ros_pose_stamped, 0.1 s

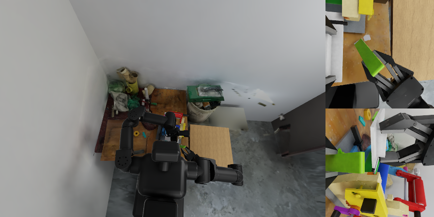R 220 -172 112, 73 66 -16, 67 -74 -1, 25. L 250 -98 183, -21 -25 -94, -98 6 21, 60. Camera -85 14 1424, 47 2 -88, 9 -100 2
right_pose: {position: {x: 0.2198, y: -0.1718, z: 0.1116}, orientation: {x: -0.712, y: -0.271, z: -0.603, w: 0.235}}
right_gripper: {position: 0.0255}
left_pose: {position: {x: 0.2497, y: -0.0978, z: 0.1827}, orientation: {x: 0.686, y: -0.708, z: 0.016, w: 0.167}}
left_gripper: {position: 0.0601}

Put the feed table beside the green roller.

right_pose: {position: {x: 0.2197, y: -0.1719, z: 0.1114}, orientation: {x: -0.712, y: -0.271, z: -0.603, w: 0.236}}
right_gripper: {position: 0.0088}
left_pose: {position: {x: 0.2555, y: -0.0964, z: 0.1828}, orientation: {x: 0.681, y: -0.713, z: 0.018, w: 0.166}}
left_gripper: {position: 0.0429}
